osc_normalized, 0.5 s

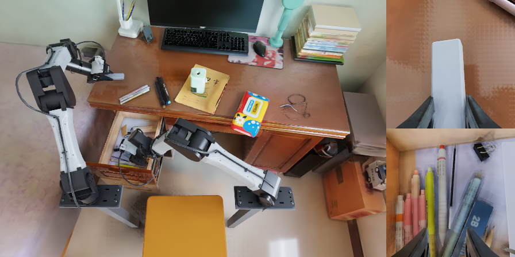R 226 236 -187, 7 62 -78, 98 -20 -7, 33. L 529 331 47, 27 -69 -67, -93 0 -37, 27. Camera -190 -44 824, 50 -1 -87, 1 -100 1

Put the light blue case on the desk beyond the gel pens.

[-0.009, 0.004, 0.000, 0.004, 0.000, 0.007, 0.35, 0.001, 0.001, -0.081, 0.000, 0.000, 0.000, 0.77]
